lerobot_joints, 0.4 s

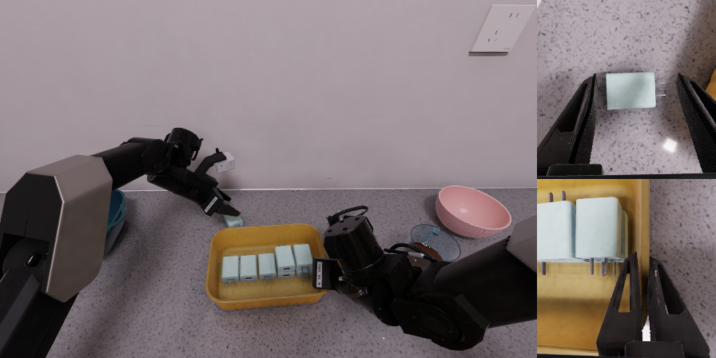R joints 40 117 -50 -24 -21 31, 372 -88 61, 66 15 -73, 5 -99 -16, 7. L joints -13 152 -142 47 -32 41, 533 120 67, 24 -62 -75, -88 -47 11, 62. Camera 120 31 489, 77 -1 -64, -1 -100 0
{"right_j1.pos": 40.3, "right_j2.pos": 116.6, "right_j3.pos": -50.5, "right_j4.pos": -24.5, "right_j5.pos": -21.5, "right_j6.pos": 31.3, "right_grip.pos": 7, "left_j1.pos": -13.0, "left_j2.pos": 151.6, "left_j3.pos": -141.7, "left_j4.pos": 47.4, "left_j5.pos": -31.8, "left_j6.pos": 40.6, "left_grip.pos": 66}

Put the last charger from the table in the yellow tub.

{"right_j1.pos": 40.3, "right_j2.pos": 116.6, "right_j3.pos": -50.5, "right_j4.pos": -24.5, "right_j5.pos": -21.5, "right_j6.pos": 31.3, "right_grip.pos": 1, "left_j1.pos": -12.5, "left_j2.pos": 151.9, "left_j3.pos": -138.8, "left_j4.pos": 44.5, "left_j5.pos": -32.3, "left_j6.pos": 39.6, "left_grip.pos": 66}
